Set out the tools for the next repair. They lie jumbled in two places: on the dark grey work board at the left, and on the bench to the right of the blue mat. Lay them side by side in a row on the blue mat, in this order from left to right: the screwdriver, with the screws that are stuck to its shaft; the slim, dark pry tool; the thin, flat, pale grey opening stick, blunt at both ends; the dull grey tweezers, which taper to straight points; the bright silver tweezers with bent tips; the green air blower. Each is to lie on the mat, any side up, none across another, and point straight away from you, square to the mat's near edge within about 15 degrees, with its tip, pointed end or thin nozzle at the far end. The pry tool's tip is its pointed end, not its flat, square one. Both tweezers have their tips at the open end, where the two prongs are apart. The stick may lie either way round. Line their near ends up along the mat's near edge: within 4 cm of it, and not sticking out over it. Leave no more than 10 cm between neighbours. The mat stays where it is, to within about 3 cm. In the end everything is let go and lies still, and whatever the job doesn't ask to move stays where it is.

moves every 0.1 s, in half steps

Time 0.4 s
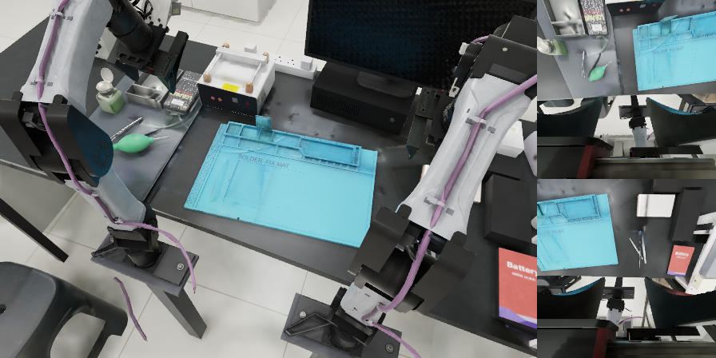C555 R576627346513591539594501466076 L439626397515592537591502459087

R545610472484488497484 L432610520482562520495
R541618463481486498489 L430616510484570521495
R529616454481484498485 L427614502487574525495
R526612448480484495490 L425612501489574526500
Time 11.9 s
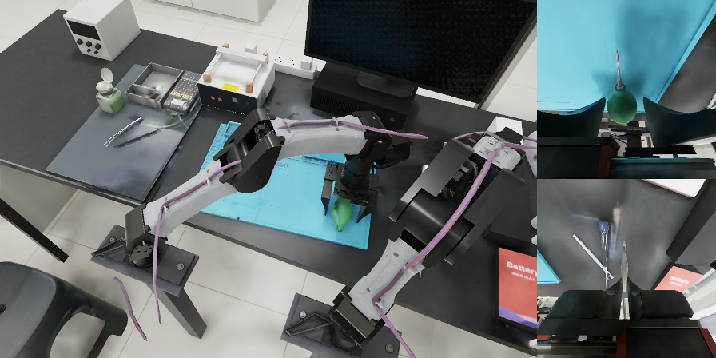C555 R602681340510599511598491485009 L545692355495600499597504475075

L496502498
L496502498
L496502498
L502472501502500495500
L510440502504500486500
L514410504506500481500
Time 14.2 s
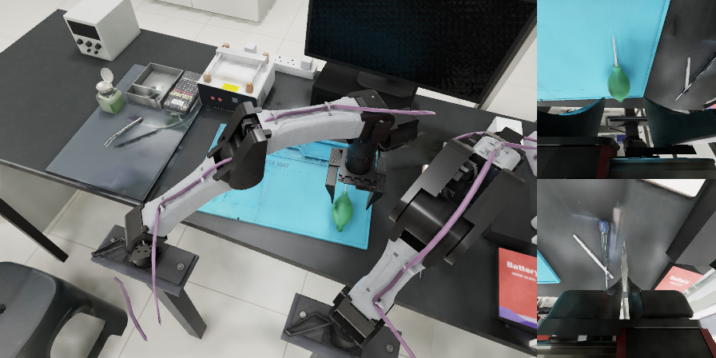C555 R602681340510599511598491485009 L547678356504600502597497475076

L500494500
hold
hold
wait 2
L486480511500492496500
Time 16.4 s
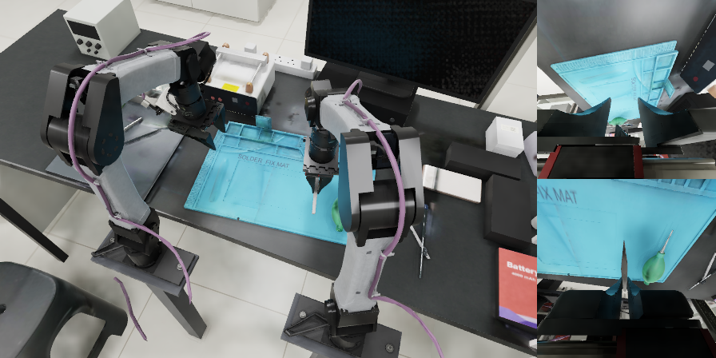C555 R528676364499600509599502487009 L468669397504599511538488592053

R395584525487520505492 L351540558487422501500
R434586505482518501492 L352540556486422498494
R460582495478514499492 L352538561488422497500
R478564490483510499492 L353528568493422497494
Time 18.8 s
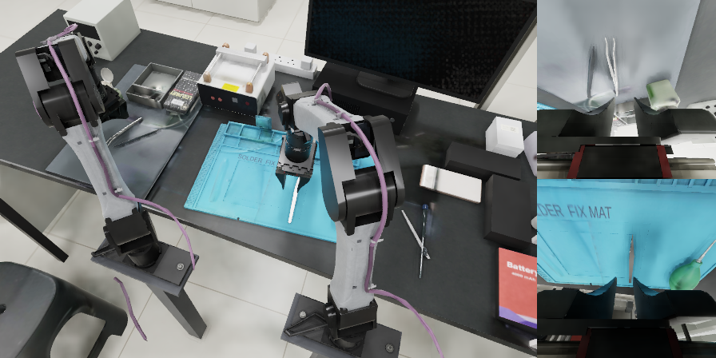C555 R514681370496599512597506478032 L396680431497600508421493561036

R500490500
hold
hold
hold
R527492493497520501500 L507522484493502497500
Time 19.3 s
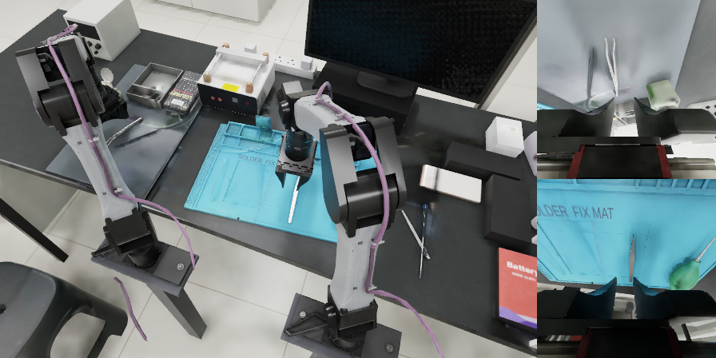C555 R514680370496599513597507478032 L396680431497600507421493561036

R553480489497542501500 L516544470487504494500
R588470476495576502500 L519562462484504493500
R612470465492602503500 L520572461480504491500
R621484451490618507500 L517562468482504492500
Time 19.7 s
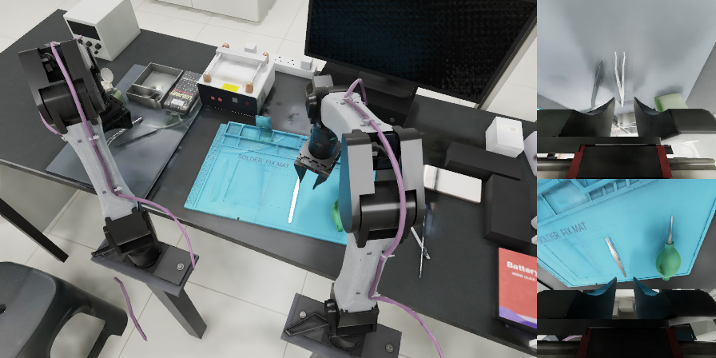C555 R527674368498599514582510444032 L397688428501600501421500561036

R620498448490626507500 L514550473484504493500
R619508444491630509500 L512536479487504494500
R618512443491632509500 L512536479489504495500
R616514442493632510500 L512536479489504495500
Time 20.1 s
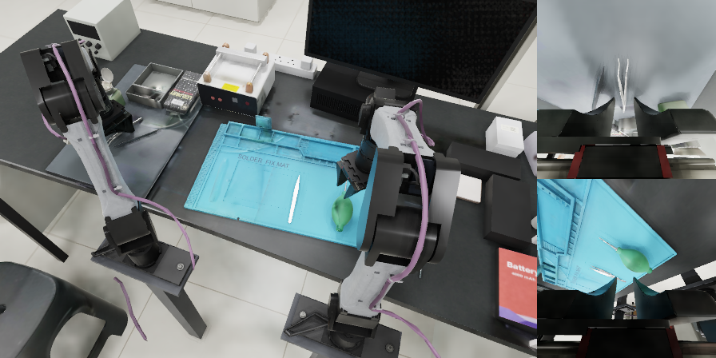C555 R545673362501599513537511408032 L398690427501600499421502561036

R613512443495632511500 L512536479489504495500
R613514443497632512500 L512534479489504495483
R613514443499632513500 L512536479489504495483
R613528448499630513505 L515534476487504494470
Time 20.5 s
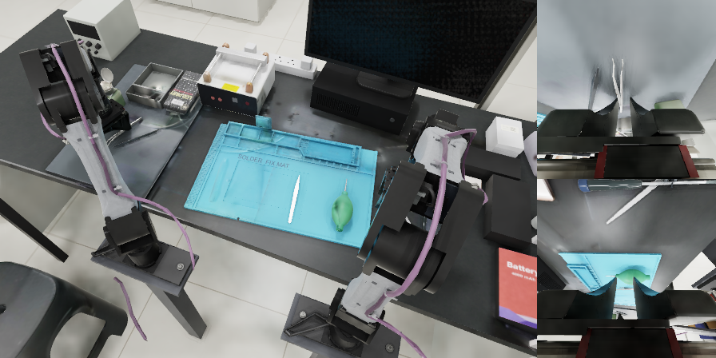C555 R568673353506599511461513409033 L396690428500600501420500560014

R614540455498628514505 L519534473485506493479
R618556472499622513500 L519534471485506493492
R621572484499618513500 L519534473485504493500
R601578490496600514500 L515504481493504497500
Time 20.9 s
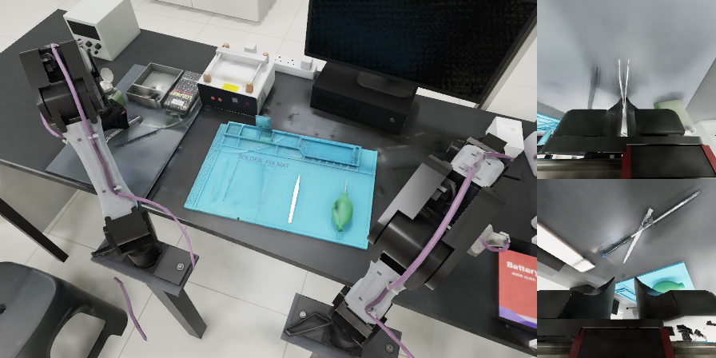C555 R588678351510599511415514449036 L396690428500600501420500560004

R587568493497586512500 L511474490502504501500
R554542496497556507500 L504444506511504505496
R535524496497534503500 L496414523520504509496
R520514496497518503500 L493406530524504511496
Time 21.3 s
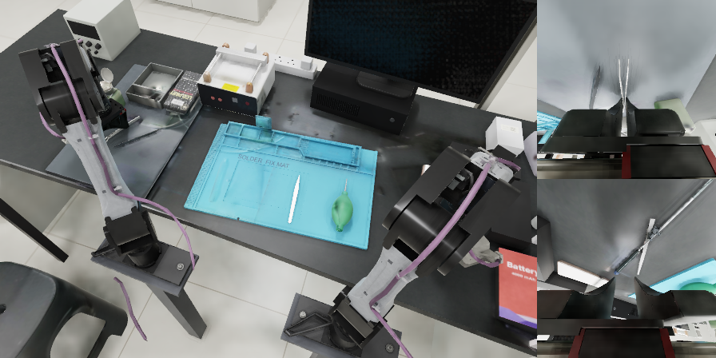C555 R595684351509599509404511473036 L396689428500600502420499560004

R516514494495512502500 L492402533526504511496
R514514493495508502500 L493418530522504510496
R512516492495506502500 L497436521516504507496
R508516493495504502500 L499444517515504507496
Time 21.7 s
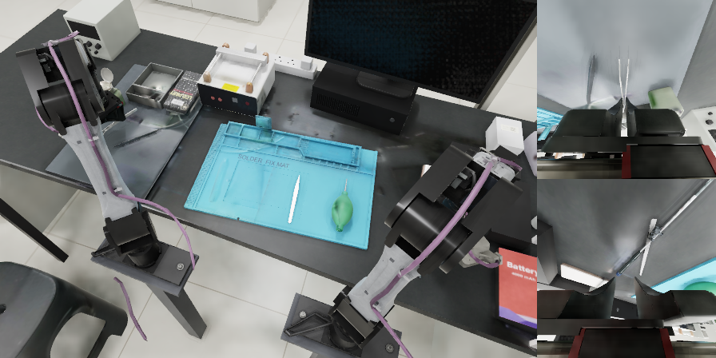C555 R596685351508599508403510477036 L395684430498600506420495560004

R507510494 L499446517515504507496
R506504496 L500446515515504507496
R503500497 L500446515513504506496
L501452513511504505496
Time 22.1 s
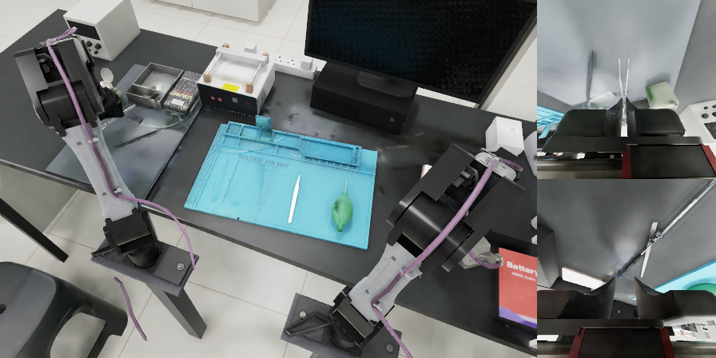C555 R597685350508599507403510477036 L395680431496599510421491560004

L501470512507504503496
L505490504
L504500500
L504502500
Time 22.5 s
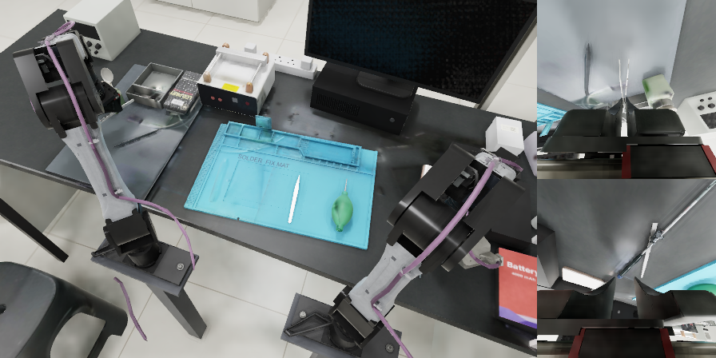C555 R597685350508599506403510477036 L395677432495599512422489561004

hold
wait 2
R496510514497496503500 L529504480496514498496
R494520528495492506500 L557508462492528499496
R489538524491492509500 L598504437492552499496
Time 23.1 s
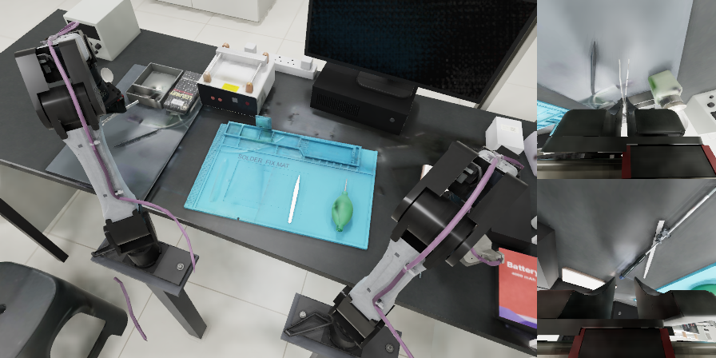C555 R598687352507600505403508476036 L400677430496599511427489568004

R482552512487492514500 L624500424492568499496
R482546501488494512500 L639502415492580499496
R485534500491496509500 L643506415494586499496
R488516501496496505500 L645512412491588500496
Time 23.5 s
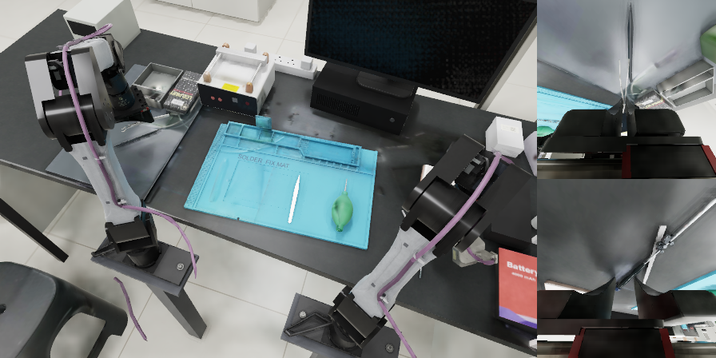C555 R597694352501600500403501475036 L423674418499600510461491592004

R489508504 L643516411491590500496
R488508501498496504485 L640516412493590501496
R488508501499496502485 L638516408493588501496
R488508501499496502470 L638516408492588503496
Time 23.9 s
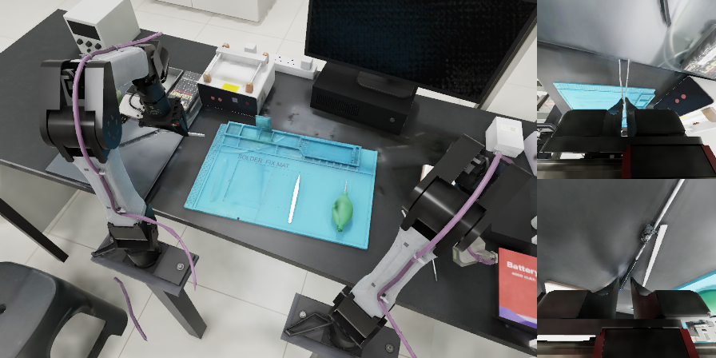C555 R597694352501600500403501475017 L449674405502600508511491599004

R487508501497496503478 L635516409492586503496
R487508499497496503489 L634520416493586506496
R491508500499496502489 L634520422493584506496
R497482507504498495489 L631520423492582507496
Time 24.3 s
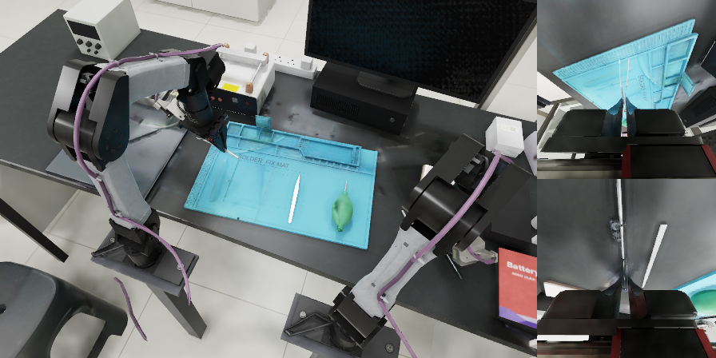C555 R597694352501600499403501475012 L471674393505600507552491585004

R503458512511498490490 L633520428494582508496
R511436520515498485490 L634520431497582507496
R521414522521500479490 L634518431499582506496
R524414524521500479490 L631522432499582508496
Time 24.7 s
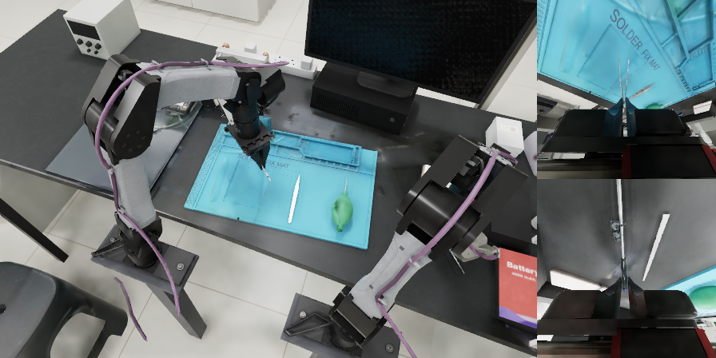C555 R597688354506600504404507473012 L498674378506600504589493545004

R525424522519500482490 L631524434500582509496
R520444518515500487490 L627540436500580509496
R516456514511500490490 L621552440503580508496
R513460510510500492490 L598574448501570512496
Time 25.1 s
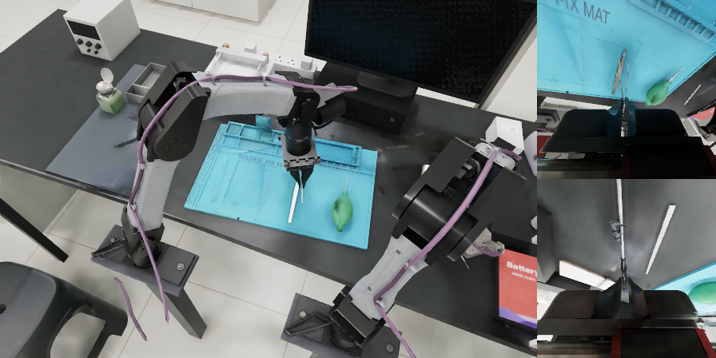C555 R599685355509599506404510474012 L522677366507600502600493502004

R513460510510500492490 L577588456501560513496
R513460510510500492490 L538594473496540518496
R513460510510500492490 L510592487495524520496
R511466509508500493490 L491574500496512518496
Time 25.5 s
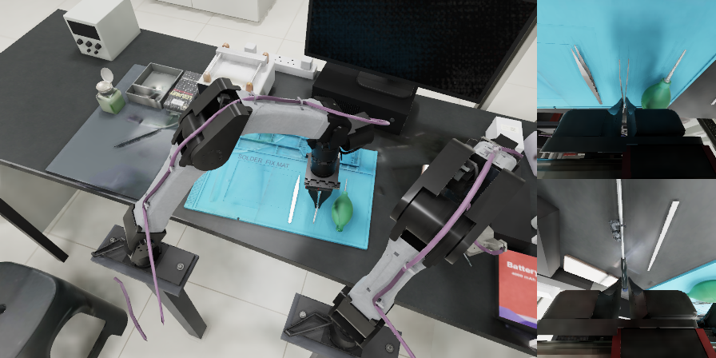C555 R600682356512599509404514474012 L529689360501600499598499480004

R506480507506500496490 L488560503497506516496
R501494503 L489540504500502511496
L493532506500500509496
L492528503501500507514
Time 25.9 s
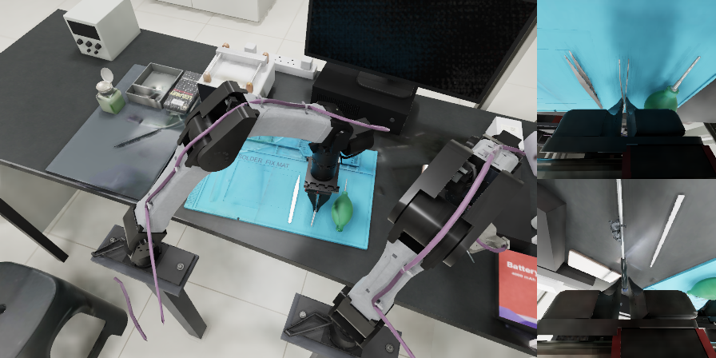C555 R600680357513599511405515474012 L529691360499600498598501478005

L494526504501500507512
L492526503501500507527
L490526502501500507518
L490524502499500506511
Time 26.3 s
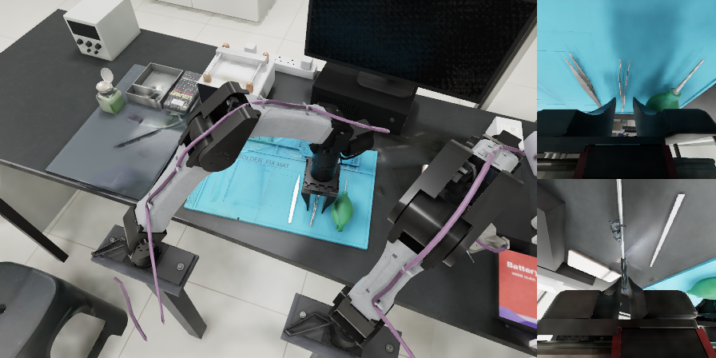C555 R600680357513599511405515474012 L529692360498600499598502478033

L491518500
L493518501
L493518501
L498494504503500499500
L504468506505500494500
L509446509508500486500
L515426511509500480500
L516418509510500478500
L516416507510500478500
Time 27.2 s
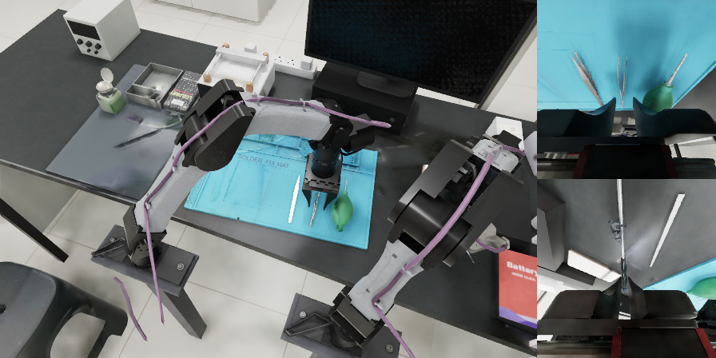C555 R600680357513599511405515474012 L530688361502600501597499478033

L511434505507500484500
L507452503504500486500
L505460502503500488500
L506460501502500490500
L506460501502500490500
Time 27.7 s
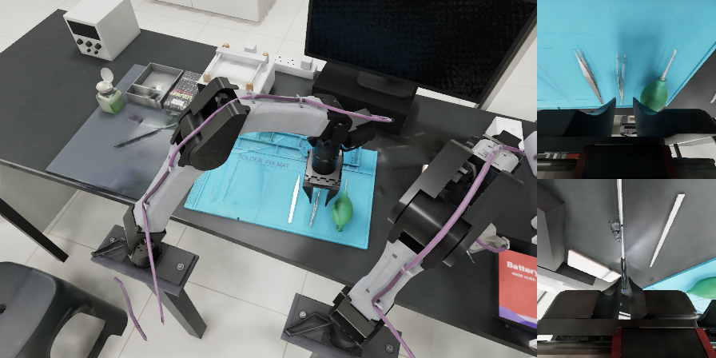C555 R600680357513599511405515474012 L530686361504600502597497478033

L506460501503500488500
L506462501502500490500
L504474500501500492500
L501494498
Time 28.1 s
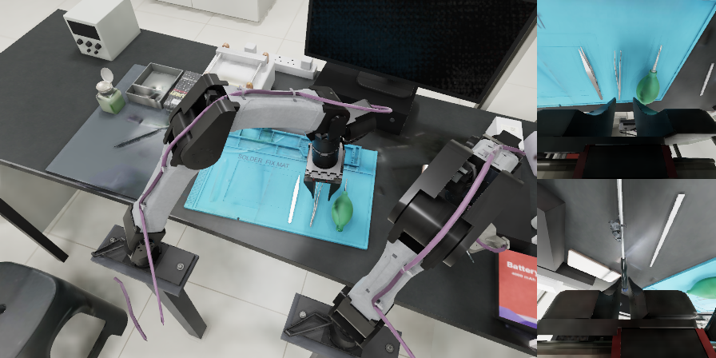C555 R600680357513599511405515474012 L531680362509600505597493478033

L496506498
L496508498
L496508498
L498506499
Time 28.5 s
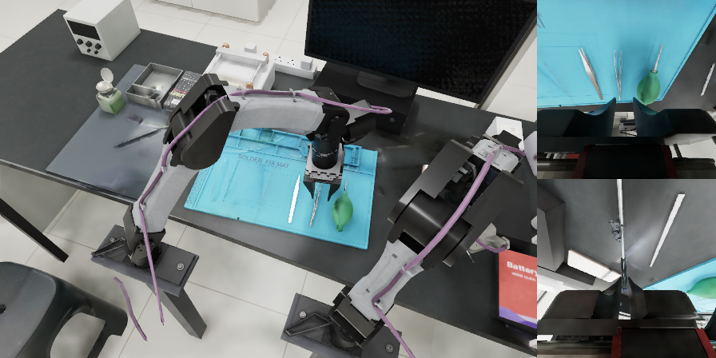C555 R600680357513599511405515474012 L531680362508600504597493477033

hold
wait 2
R469498497497486503490 L473490516499484502500
R437496494493472506490 L449480532499470502500
R400486499492448503490 L412466550498448499500
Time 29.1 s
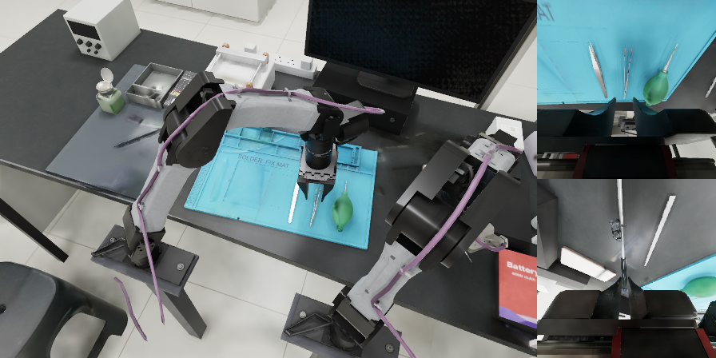C555 R595679357510599510407513466012 L525680363506600503598495483033

R375476510495428502490 L388454568500430496500
R359480516496414500490 L370462575500418496500
R355488516496408500490 L363476575500412496500
R348500511493404501490 L358492572498410499500
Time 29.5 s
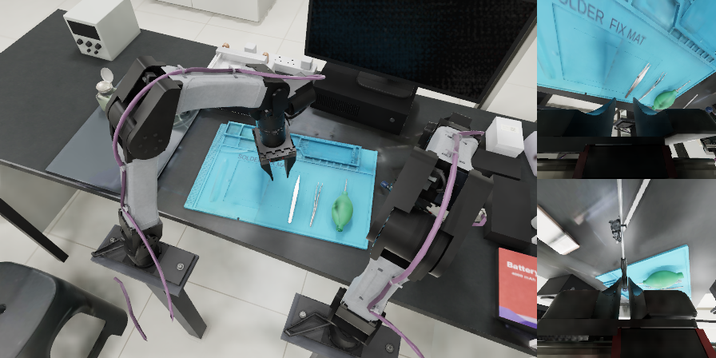C555 R575676360507599511426513434012 L506675373507600505598492518033

R349504509493404501490 L357498570498408499500
R350506516494402499490 L356500571498408499500
R354506522494404499490 L354498571499408497500
R354506522495404498490 L354498571499410497500
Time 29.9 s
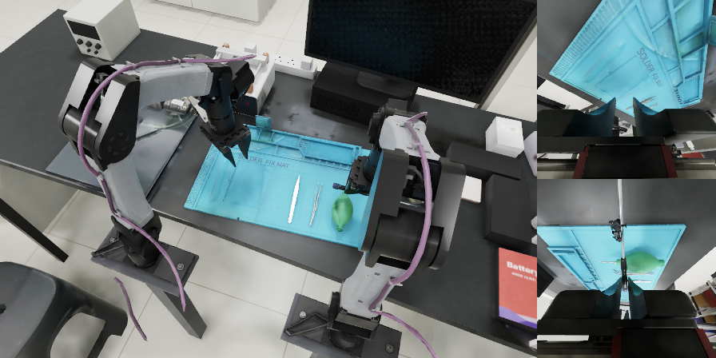C555 R545676363500600510477509403012 L478674386504600507574492567033

R357504526495406498490 L355498569499412497500
R358504528497406497490 L356508567496412498500
R358506528497406497490 L354516566494412499500
R358508528498406495490 L353516563494412499500
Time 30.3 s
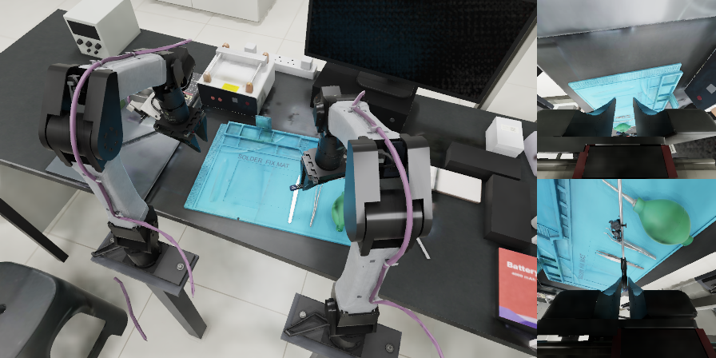C555 R520676367497600508530508405012 L453675398501600508534492594033

R356508528498406495490 L354514566495414498500
R358510528498406495490 L356514571495414496500
R358514528501406494490 L356510582499414497500
R365532527501408494490 L360516586503416497500
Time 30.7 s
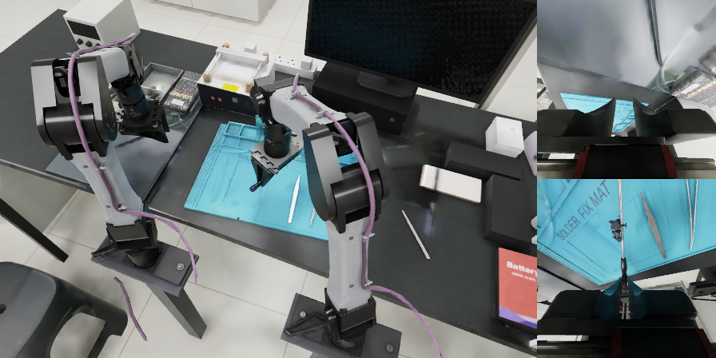C555 R497676370495600505568507427012 L432677407500600505494495600033

R369546524501410494490 L364528584503418499500
R395566519499422493490 L387536570501430498500
R415578514497434492490 L408536559501442498500
R454580506493454490490 L444524541501462498500
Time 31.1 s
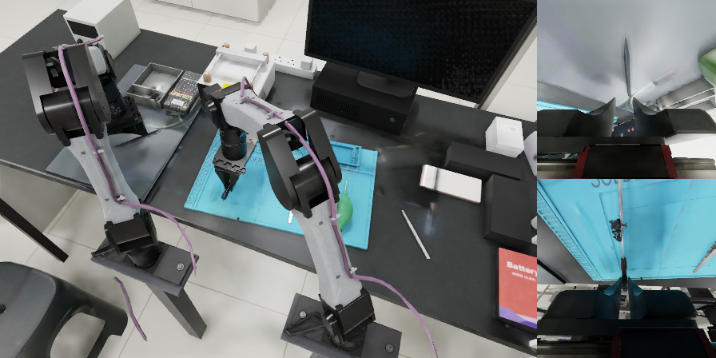C555 R475685371495600502594505466012 L412682418498600506457494590033

R479576502490472489490 L470512528500478500500
R498560499492486490490 L485504519500488500500
R502546505495494491490 L488502517500490500500
R504530506496496494490 L489504515500492500500
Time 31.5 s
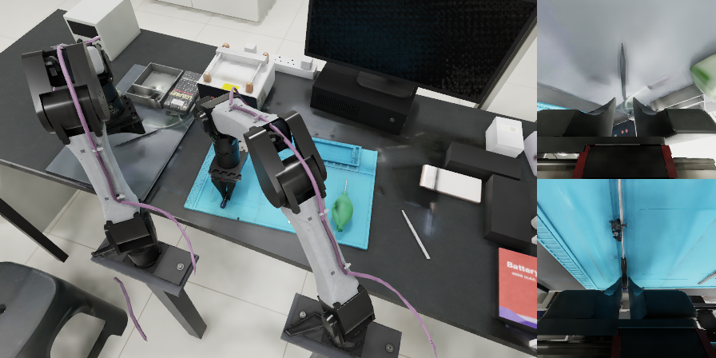C555 R474692370498600497597501474012 L411683420498600507452493588033

R503522508498498495490 L489504515500492500500
R500518509500498496514 L491506509
R501518507500498496506 L494504504
R501518507500500496525 L495502502
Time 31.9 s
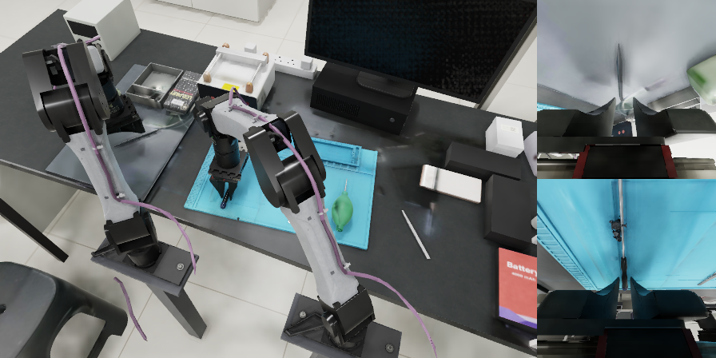C555 R474692371498600497597501475021 L410683421498600506450494586033

R501518507500500496518 L496500500
R503516503499500497512
R501516503
R499516502
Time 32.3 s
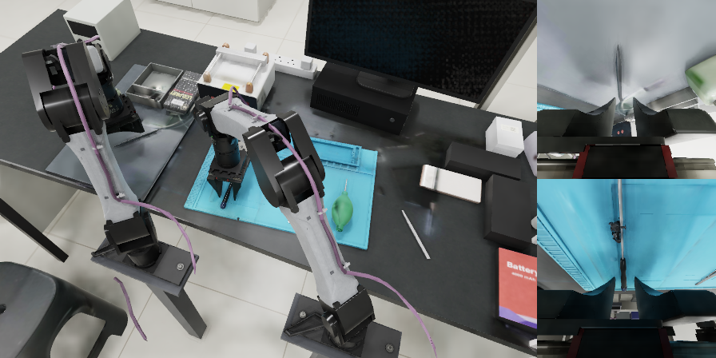C555 R474693371500600497597499476037 L409683421498600507449493586033

R500516500
R495490506504502502500
R491466511510502507500
R488444517516502509500
R487424518519502511500
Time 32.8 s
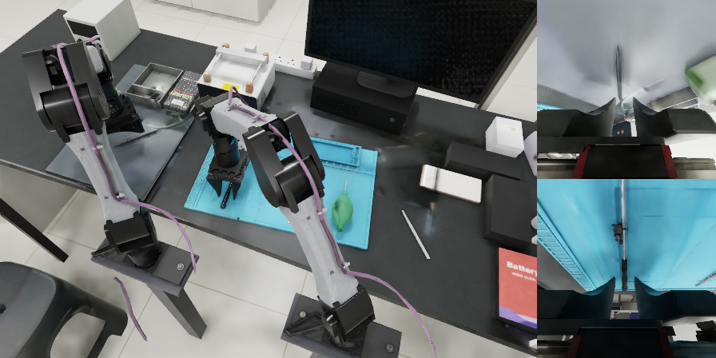C555 R474692372499600498597500476037 L409683421498600507449493586033

R490416517520502513500
R489410519520502513500
R492426514517502512500
R493444510514502508500
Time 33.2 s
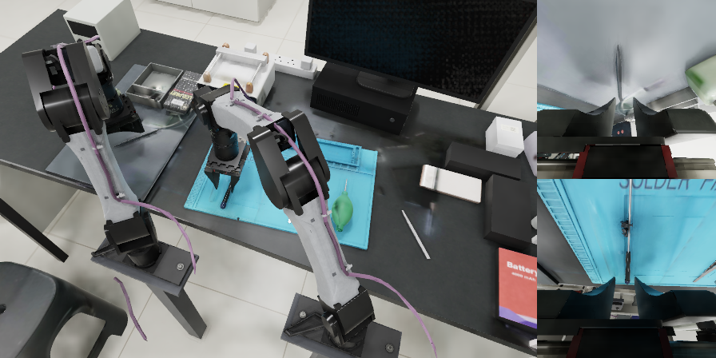C555 R473686373496600503597505476037 L409683421498600507449493586033

R495454506510502507500
R496456505510502507500
R496456505510502507500
R496456505510502507500
R496462505508502506500
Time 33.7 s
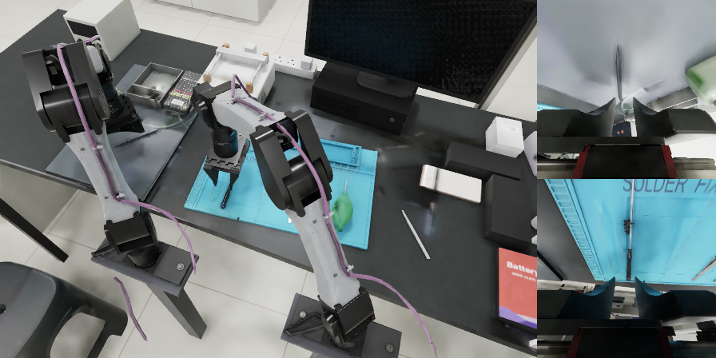C555 R472684374495600505597506476037 L409683421498600506449493586033

R499478502
R501496498
R502506496
R502506496
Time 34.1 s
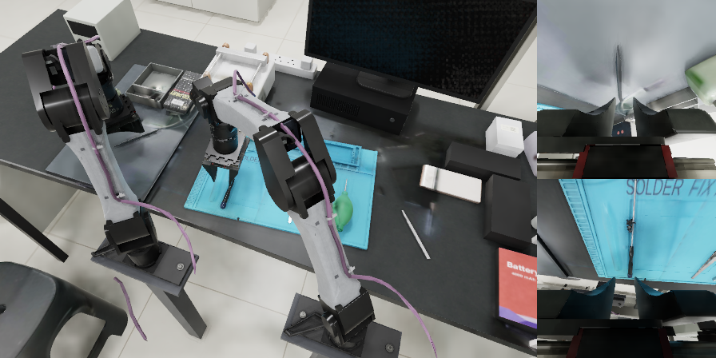C555 R472680374493599508597509476037 L409683421498600506449493586033

R502506496
R502506496
R502506496
R502506496
R501504498
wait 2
R531492494499498497500 L507516499494504499500
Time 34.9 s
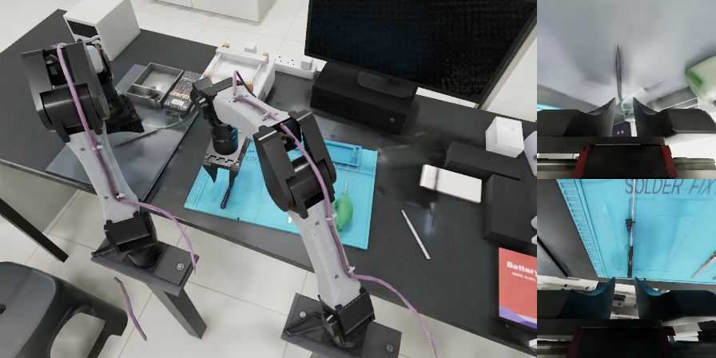C555 R472680374493599508597509476037 L409683421498600506449493586033

R561480492499496497500 L514534498488506497500
R603466480500490496500 L516548494485506495500
R632452478504484495500 L515552491483504494500
R652458469504476495500 L513536495489504495500
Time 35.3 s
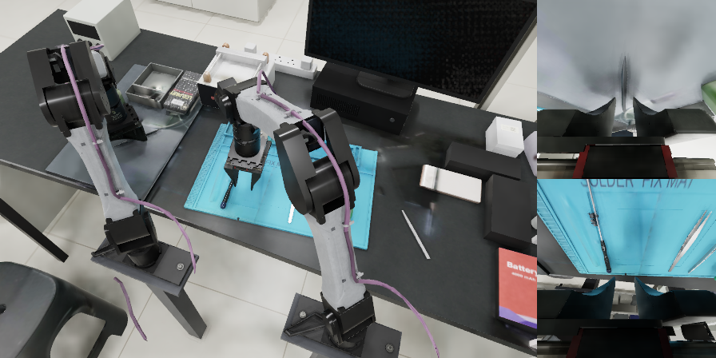C555 R489677369496600505597505477037 L410690419500600499449501586033

R660472462505472494500 L512528499491504496500
R663488455503468493500 L512524499493504497500
R666494452502466490500 L512524499493504497500
R664496451502464490500 L512524497493502497500
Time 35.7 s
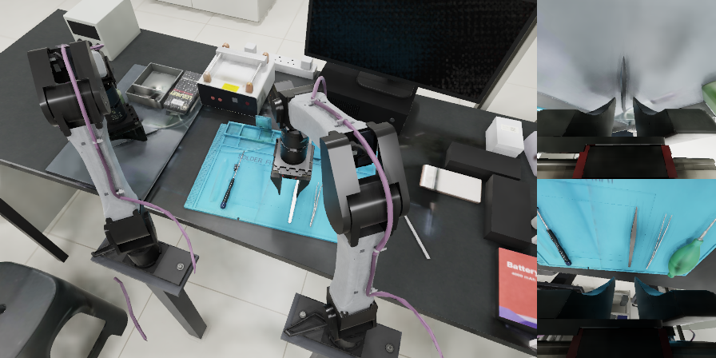C555 R512675362497600505599504484037 L410690420501600498450502587033

R666496452502462490500 L511524496493502497500
R664496451502462490500 L512524497493502497485
R664496451500460489500 L512524497493502497485
R664498451501460487496 L512524492491502496472
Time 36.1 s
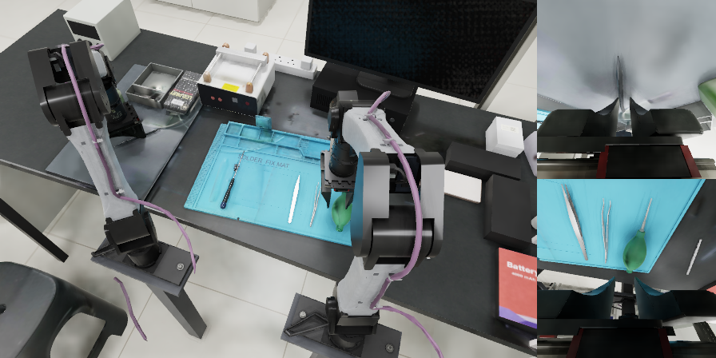C555 R542674352501600506600499495037 L409691421500600500450500587014

R665498449501458487500 L515524487491502496480
R664510451498458490500 L515524485491502496491
R663522455494456493500 L515524485491502496491
R655540471494458495500 L514492493498502499491
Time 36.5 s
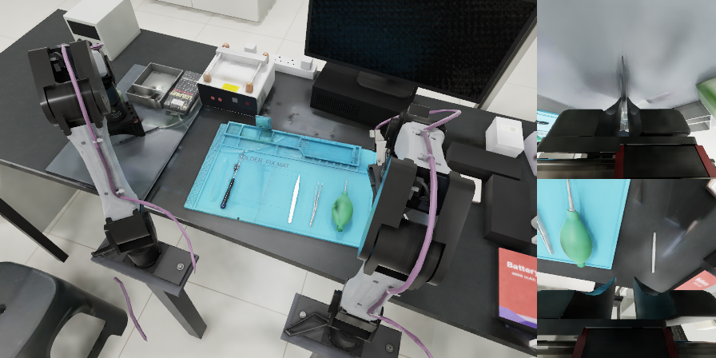C555 R570675345506599509600494505034 L409691422500600500450500587009

R647554485495458498500 L510462502508502501491
R618560496494464499500 L507440514515502505491
R596550506496468500500 L503418523523502508491
R559526515500474500500 L503414528525502507491
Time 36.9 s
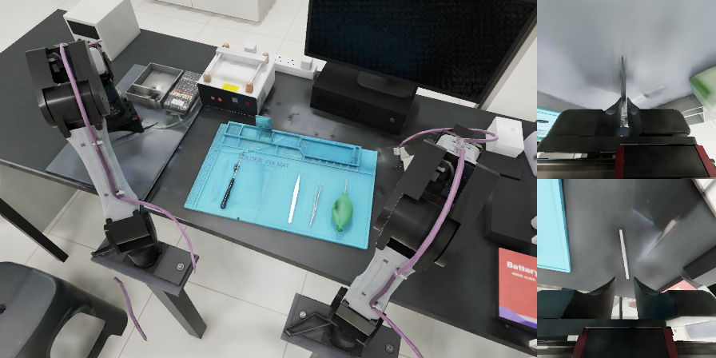C555 R588684342506600505598493517034 L409686423498600504450495586009

R533510519502482501500 L503422528523502508491
R518500519504488502500 L504442521517502506491
R513500519504492502500 L505454518514502504491
R512500516503494503500 L506458516512502503491
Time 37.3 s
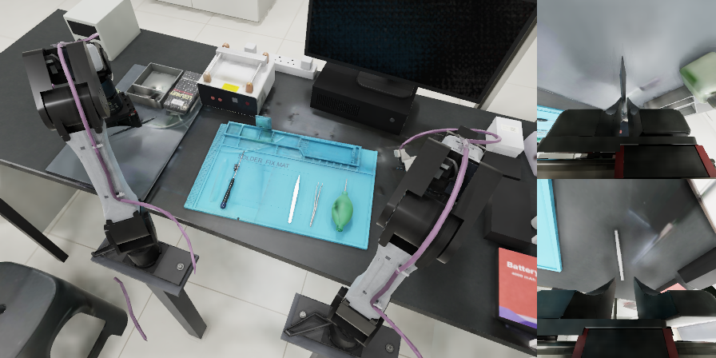C555 R590685342507600505597492522034 L408683423497600508450492586009

R512500516503496503500 L506458516510502502491
R508502512 L506458516512502503491
R502502505 L505458518512502503491
L506464516510502502491
